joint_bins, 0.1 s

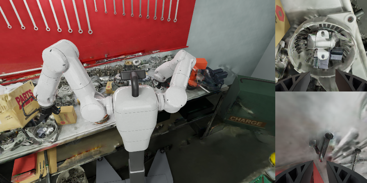R joints 26 -61 -71 -86 9 11 34, 547 -340 42, 41 -30 -86, 72 68 10, 16. L joints 96 76 -26 -130 -16 -11 -8, 146 559 171, 9 36 -93, -99 17 -3, 39. Camera -577 62 958, 76 -10 -65, -13 -99 0

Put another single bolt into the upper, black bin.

128 128 128 128 128 128 128 53 128 128 128 128 128 128 128 129
